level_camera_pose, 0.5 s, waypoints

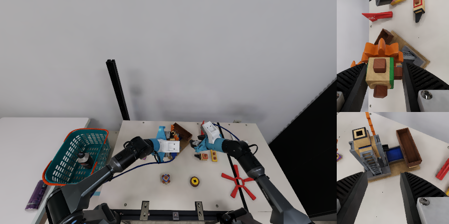R 164 617 404, -45 67 59, 84 8 54, 47. L 30 610 381, 50 69 53, -2 62 -79, 43. Camera 853, 2 71 70, 100 -3 0
R541654351455567559584508554047 L507652345550569553498562421043

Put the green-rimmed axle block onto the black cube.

R541654351455567559584508554048 L511647353558559556537541417000
